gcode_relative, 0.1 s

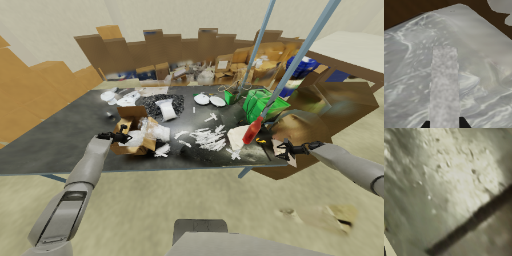R 578 -585 112, 33 53 -79, 85 -53 0, 87. L 681 589 151, 60 -24 -76, -37 -93 -1, 18. Base. Camera 162 58 863, 66 2 -75, 1 -100 -2

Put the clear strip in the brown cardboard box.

T1 G91 G1 X0.2 Y0.3 Z0.0 A0.0 B0.0 C0.0 S88.1
T2 G91 G1 X-4.9 Y1.0 Z-0.1 A0.0 B0.0 C0.0 S0.0
M100 (base) 4.8 -1.0 0.0
